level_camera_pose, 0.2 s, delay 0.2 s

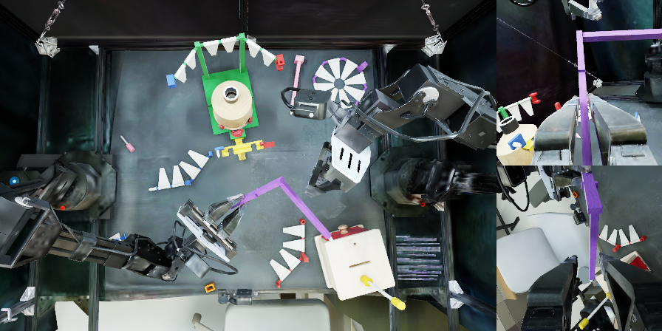R 121 493 10, -45 73 -52, 40 68 61, 22. L 1 596 -20, 75 -23 62, 66 28 -70, 8. Camera 857, 2 100 9, 100 -2 0
R530623253455573448540568561022 L500649245575477562566528430008

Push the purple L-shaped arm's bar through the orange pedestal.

L501647243576475560565526429000
